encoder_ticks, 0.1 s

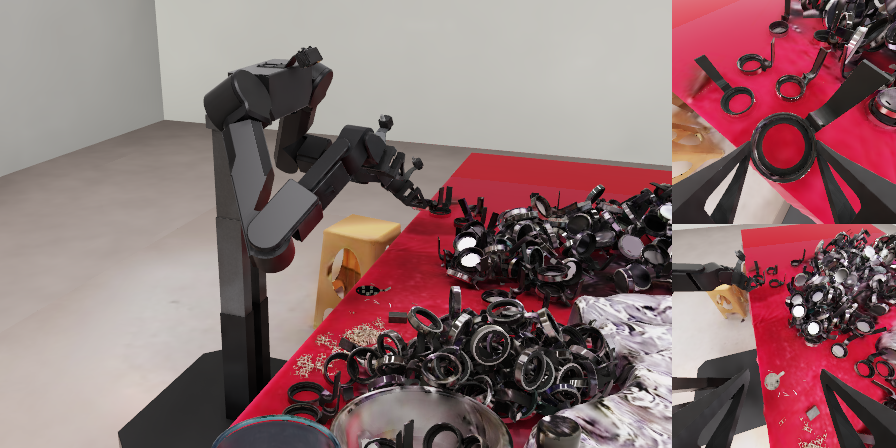R joints -35 34 35 -127 -68 12 77, 433 -45 327, 20 74 -65, 97 -25 1, 80. L joints -27 -33 6 112 37 42 -33, 385 469 88, 63 44 -64, 58 -82 1, 72. Torso joints 60. Base. Camera 949 -1728 835, -34 88 -34, 93 36 0
1648,2431,2445,603,1280,2182,2920,80,1743,1678,2112,3324,2464,2528,1678,72,60,0,0,2048

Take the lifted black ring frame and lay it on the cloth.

1648,2431,2445,603,1280,2182,2920,80,1747,1677,2112,3313,2464,2516,1688,31,60,0,0,2048
